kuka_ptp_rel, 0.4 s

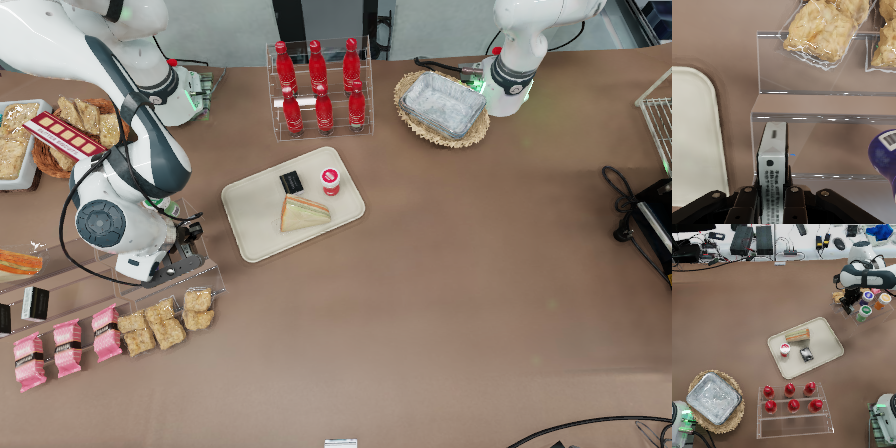R joints 9 19 8 -113 -3 116 -4, 512 148 141, -25 -9 -96, 40 -92 -2, 17. Camera 818 540 949, -38 -3 -92, 4 100 -4

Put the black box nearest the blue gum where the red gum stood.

PTP_REL {A1 -0.05, A2 0.05, A3 -0.03, A4 -0.10, A5 -0.03, A6 0.12, A7 -0.11}
GRIP(17.7)
